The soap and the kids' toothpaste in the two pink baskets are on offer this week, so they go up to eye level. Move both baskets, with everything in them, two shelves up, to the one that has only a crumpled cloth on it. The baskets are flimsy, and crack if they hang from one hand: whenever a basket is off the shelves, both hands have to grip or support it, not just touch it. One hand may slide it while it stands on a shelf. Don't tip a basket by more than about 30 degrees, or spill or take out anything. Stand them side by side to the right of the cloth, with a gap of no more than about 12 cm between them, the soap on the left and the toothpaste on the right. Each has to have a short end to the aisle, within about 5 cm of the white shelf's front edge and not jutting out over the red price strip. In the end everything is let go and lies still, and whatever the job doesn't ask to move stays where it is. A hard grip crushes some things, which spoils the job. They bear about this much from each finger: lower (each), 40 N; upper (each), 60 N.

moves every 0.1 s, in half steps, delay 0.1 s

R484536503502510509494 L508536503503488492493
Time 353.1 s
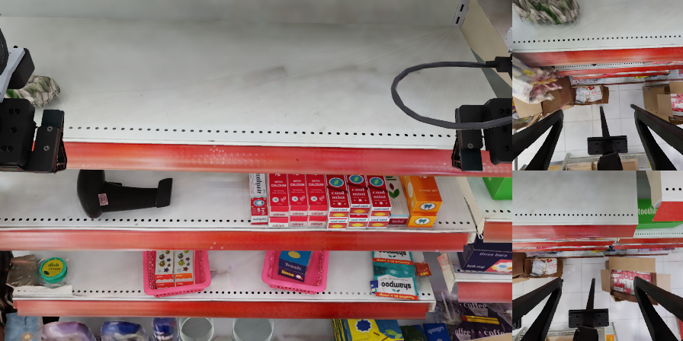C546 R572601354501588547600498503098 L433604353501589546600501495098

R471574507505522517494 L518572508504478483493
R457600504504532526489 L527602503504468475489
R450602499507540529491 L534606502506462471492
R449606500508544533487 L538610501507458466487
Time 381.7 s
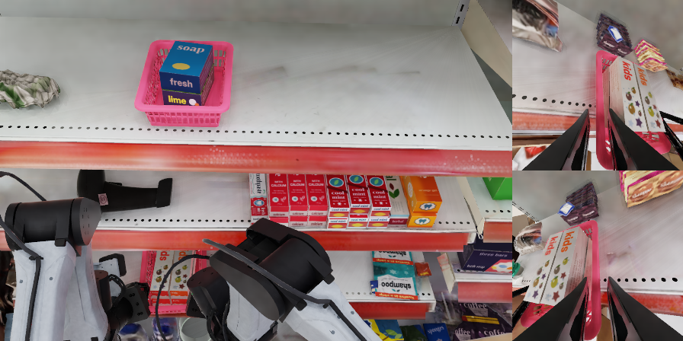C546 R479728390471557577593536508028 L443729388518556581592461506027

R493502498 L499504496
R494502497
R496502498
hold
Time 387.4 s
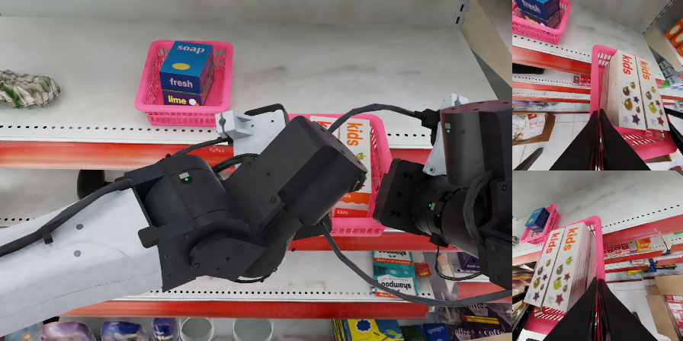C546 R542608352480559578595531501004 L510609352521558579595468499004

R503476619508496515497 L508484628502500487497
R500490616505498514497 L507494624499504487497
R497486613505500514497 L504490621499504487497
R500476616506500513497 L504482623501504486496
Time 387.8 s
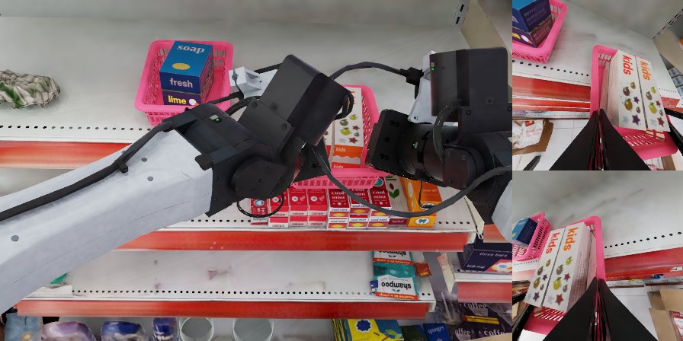C546 R543613374479562575595532500004 L511615374518561577595469501004

R501462612511500512497 L505468619506504483496
R500464605511498512497 L507472612506504483496
R501472591511498512497 L506480597505504485496
R502480579511498512497 L506488584505502485496
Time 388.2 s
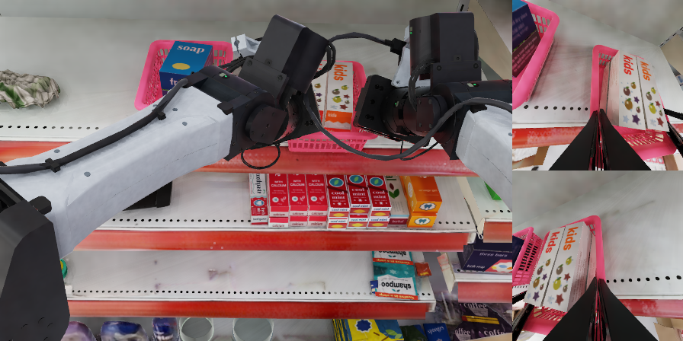C546 R543615394479562576595533500004 L511616393519560578595470501004

R500488557509498510497 L504498564504502483496
R501498543507498510497 L503508548502502485496
R500500521502498511497 L504508529498502486496
R502500509498498510497 L505508517495502488496
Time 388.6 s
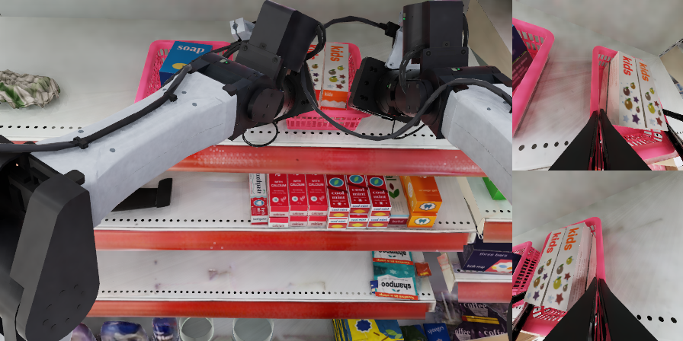C546 R542615404478557579594533502004 L511616403519557580595468500004

R501500501498498510497 L505508509495502488496
R500500500498498510497 L504508507495502488496
R501500499498498510497 L503508506495502488496
R501500499498498510497 L504508504495502488496
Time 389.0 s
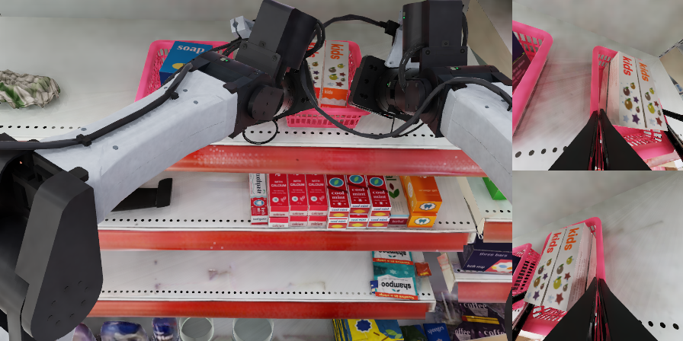C546 R543615405478557579594533502004 L511616404520556580595467499004

R500500497498498510497 L504508504495502488496
R500500497497498508497 L504508504496502490496
R500500497498498507497 L504508504496500490496
R499500499497500506497 L504508504495500491496
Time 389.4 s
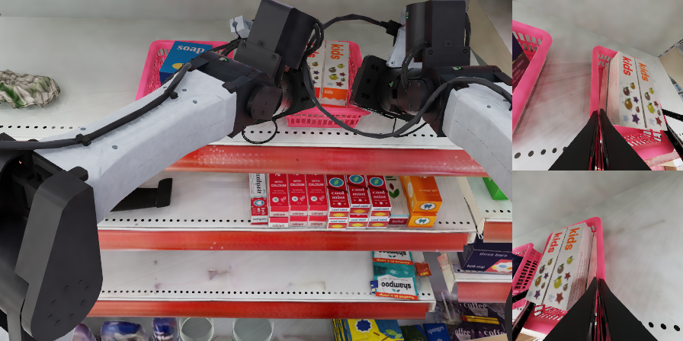C546 R543615405477557579594535503004 L511616404521556580594467499004

L503508503495500491496
L501508504495500491496
L501508501496500493496
L501508501496498493496
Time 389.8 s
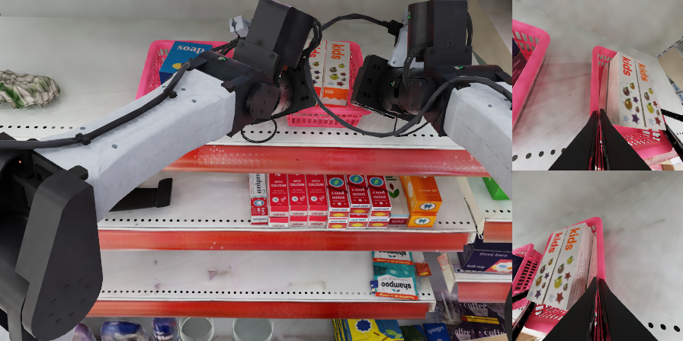C546 R543615405476557579593536502005 L511616405522556579594465498005

L501508501497498494496
L501508501497498494496
R501494499500500503514 L494496500496498496514
R504490499500500503514 L489484499496498496513
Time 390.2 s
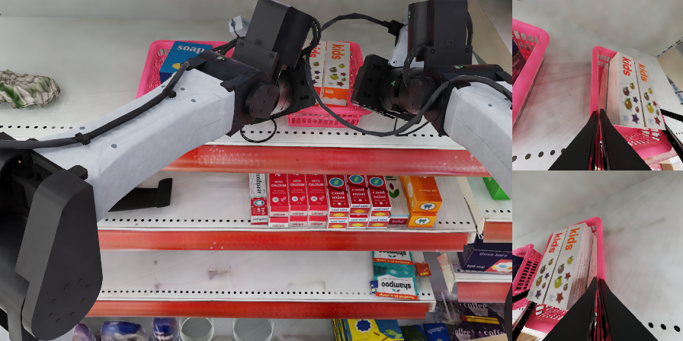C546 R543615405476557578593537501006 L512616405523557579593464499006

R506470500515498505515 L489458499512500492515
R508438506537496505506 L493426498530502492505
R510432499542498511500 L491418490536504492500
R509430486537498515500 L481412476533502492500
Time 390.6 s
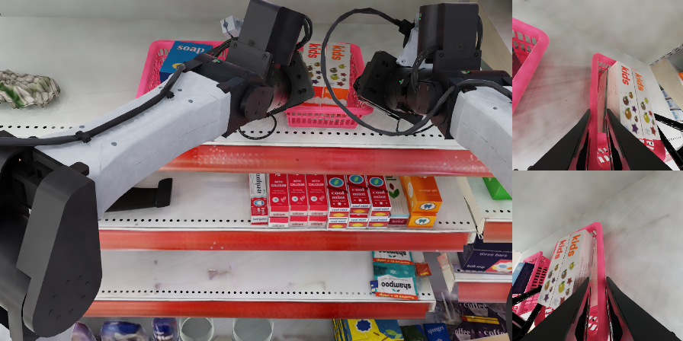C546 R544614406470551581587549502022 L512615408526551582589455499021

R508438479529498514500 L477416472526504490500
R510450478521496514500 L475430469519504491500
R513466467511496506500 L472450460507504493500
R516470458504496499500 L473462449500504497500
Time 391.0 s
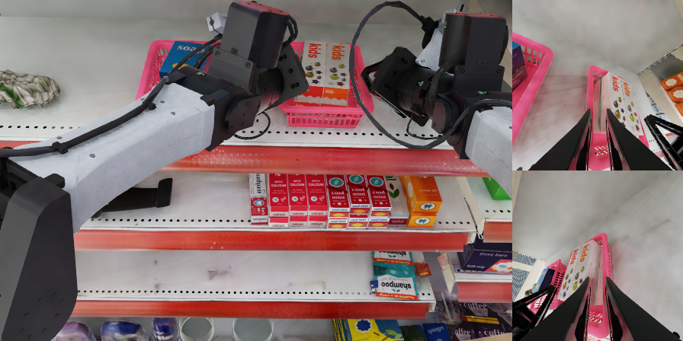C546 R545610405463539584578563505022 L510609406530542586585448496021

R513468431500494492500 L478462422494504500500
R511464414501494486500 L481460401491506502500
R504462394503494473500 L488454379493506507500
R500464381502492463500 L501452364492506512500
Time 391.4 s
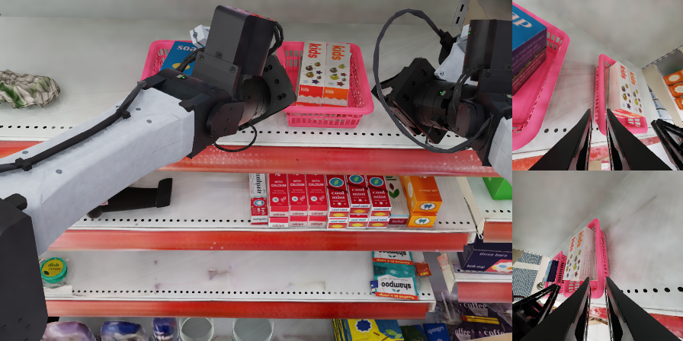C546 R547610393459547578573568497022 L506611397530551581585447502021

R501466397509492462500 L503452376499506511500
R505468420519494464500 L494452401510500508500
R509480441521496467500 L481458425514498506500
R510490448519496470500 L478466434512496508500
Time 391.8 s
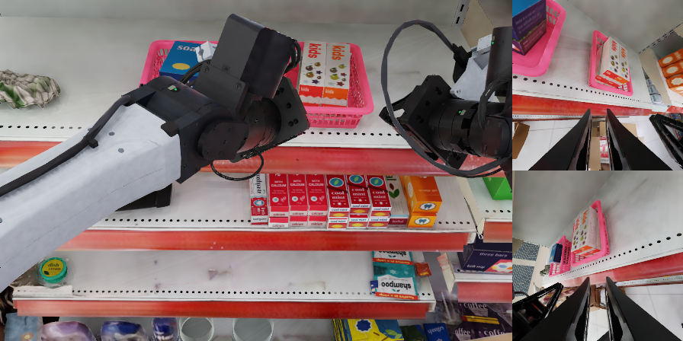C546 R546606376459552575575566496022 L509608379533557576585448502021

R510492469517496471500 L478470455511496509500
R511490485517496471500 L479472471511498509500
R512494495516498472500 L480472483514498509500
R513494496516498472500 L480474483512500511500
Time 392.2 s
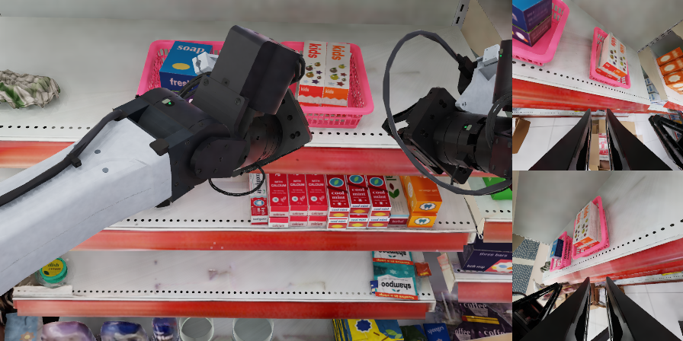C546 R546606371459551575576565497022 L509607374532557576585448503021

R511494498516498472500 L481472482512500511500
R511494498516498472500 L482470484514502509500
R510492499515498475500 L485474487512502508500
R510494502512496478500 L489486494507502507500
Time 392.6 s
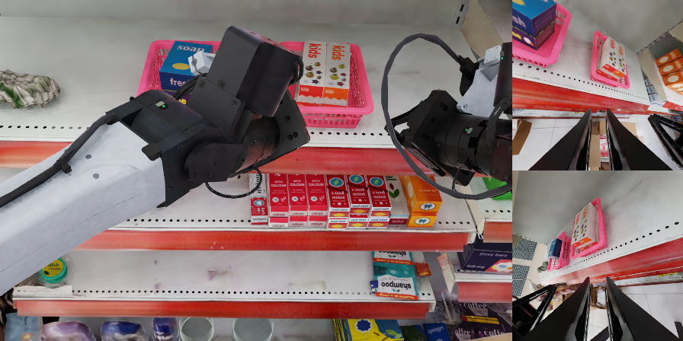C546 R547605371462551577578562497022 L507605372531555578586449502021

R504498502508496485500 L496498498503502506500
R500500503505496490500
R499500501503496494500
hold
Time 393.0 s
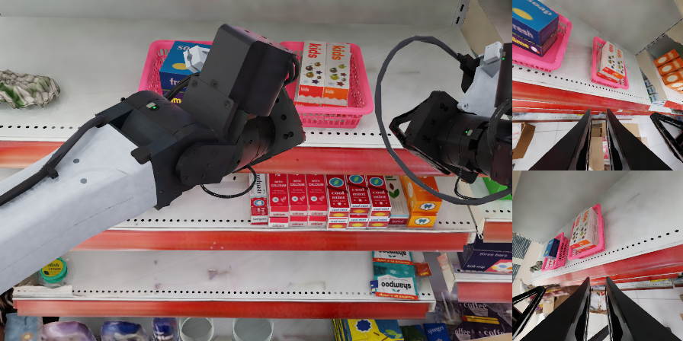C546 R548605371465551579583556501022 L506603372530553579587451500021

hold
hold
hold
hold
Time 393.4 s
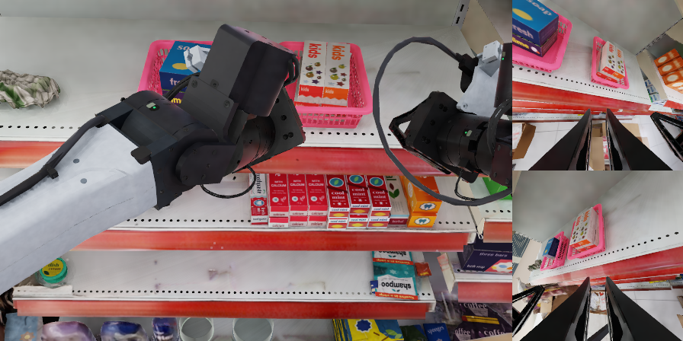C546 R548605371465551579584555502022 L506603372530553579587451500021

hold
hold
hold
hold
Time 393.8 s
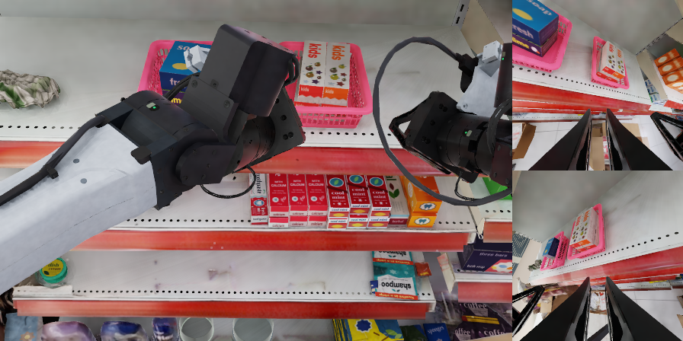C546 R548605371465551579584555502022 L506603372530554579587451500021

hold
hold
hold
hold
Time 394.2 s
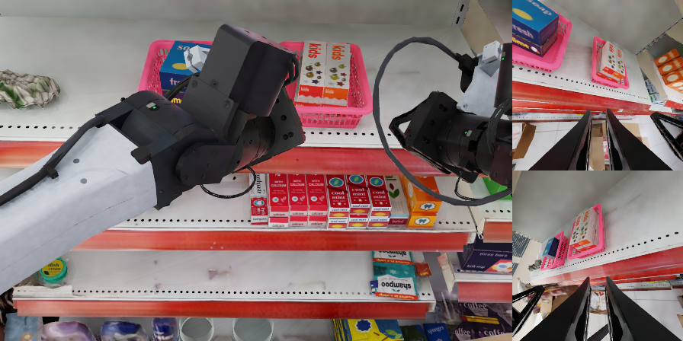C546 R548605371465551579584555502022 L506603372530554579587451500021

hold
hold
hold
hold
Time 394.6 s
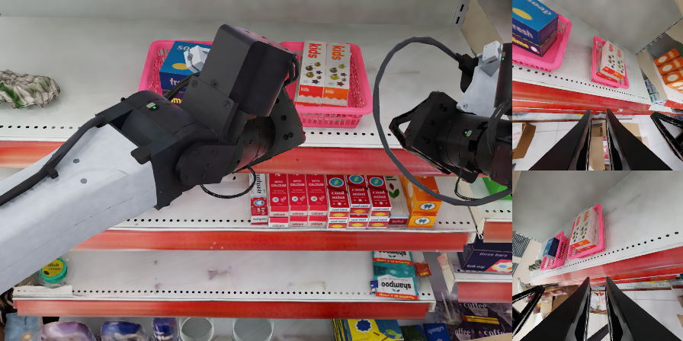C546 R548605371465551579583555502022 L506603372530554579587451500021

done
